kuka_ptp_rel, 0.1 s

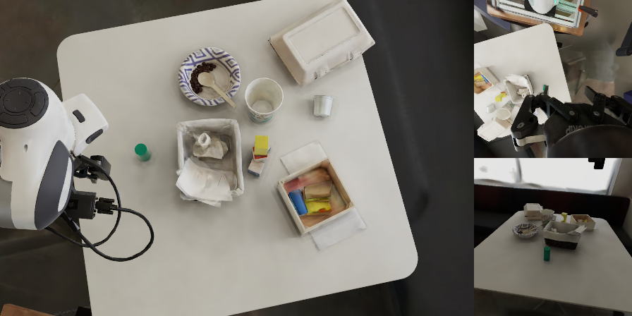R joints 9 -28 5 -138 9 108 1, 377 123 360, -6 10 -99, -15 98 11, 88. Camera 249 -211 1311, 23 6 -97, 25 -97 0

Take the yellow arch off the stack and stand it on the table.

PTP_REL {A1 -0.85, A2 2.24, A3 -1.45, A4 0.49, A5 -0.92, A6 1.55, A7 -1.97}
GRIP(87.5)
